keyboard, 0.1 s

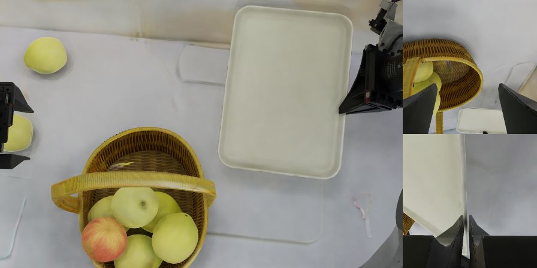R 265 748 345, -50 84 20, 86 51 0, 5. L -264 662 255, 0 98 21, 1 -21 98, 69. Camera 869, 1 93 36, 100 -1 0

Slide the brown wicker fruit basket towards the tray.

R> d4 f14 s2 k2 x5 L> s1
